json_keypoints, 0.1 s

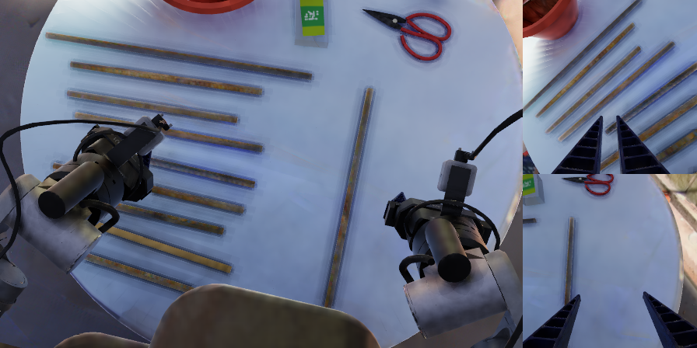R 361 -227 133, 58 4 -81, 1 -100 -4, 82. L 360 225 111, 62 -18 -76, -55 -79 -27, 19. Camera 136 -15 1143, 21 5 -98, 21 -98 0
{"right": {"points": [291.2, -231.5, 230.4, 360.4, -176.2, 134.8, 361.4, -277.9, 130.9]}, "left": {"points": [284.9, 245.9, 202.1, 348.8, 209.3, 105.4, 370.5, 240.4, 115.9]}}

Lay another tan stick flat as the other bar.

{"right": {"points": [262.2, -255.2, 232.3, 335.1, -190.6, 139.0, 335.4, -313.7, 135.4]}, "left": {"points": [314.6, 245.3, 201.8, 373.1, 211.0, 101.0, 397.1, 239.0, 112.8]}}
